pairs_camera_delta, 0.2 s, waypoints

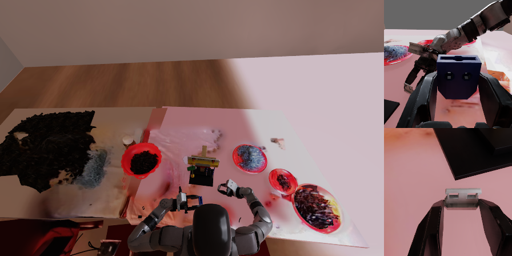R 172 364 1082, -78 4 62, 42 -70 58, 33. L 38 367 891, 100 -6 6, 9 76 -65, 37. Camera 1077, 1 -65 -76

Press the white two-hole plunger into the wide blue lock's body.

R: position x=-16 y=-33 z=-50 rotation rx=+11.7 ry=-0.3 rz=-0.3 grip=-11 | L: position x=+0 y=+0 z=+0 grip=-12
